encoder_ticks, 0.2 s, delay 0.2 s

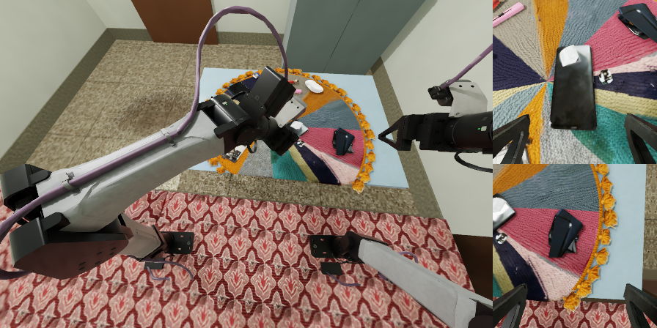R joints -14 74 91 -80 -6 -11, 273 -358 172, 46 0 -89, -2 -100 -1, 88. L joints -49 109 100 -38 2 2, 339 -86 96, 42 -53 -73, -78 -62 0, 86. Camera 88 7 459, 36 3 -93, 2 -100 -2
1894,2895,3089,1139,1980,1926,88,1492,3285,3181,1616,2066,2072,86

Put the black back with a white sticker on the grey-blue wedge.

1894,2895,3089,1139,1980,1926,90,1496,3359,3261,1583,2072,2082,86
